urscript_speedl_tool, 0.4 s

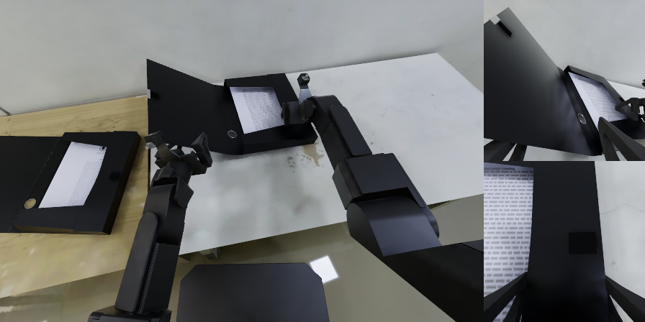R 166 546 500, -22 78 58, 97 10 23, 72. L -133 441 319, 12 16 98, 93 -37 -6, 72. Base. Camera 575, -1 86 50, 100 1 0

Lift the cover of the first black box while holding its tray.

speedl(in_tool([-0.004, -0.003, 0.009, -0.15, 0.01, -0.12]), a=5) # right
rq_move(107) # right
speedl(in_tool([0.050, 0.135, 0.038, 0.03, -0.03, 0.42]), a=5) # left
rq_move(131) # left
set_base([0.000, 0.000, 0.000])
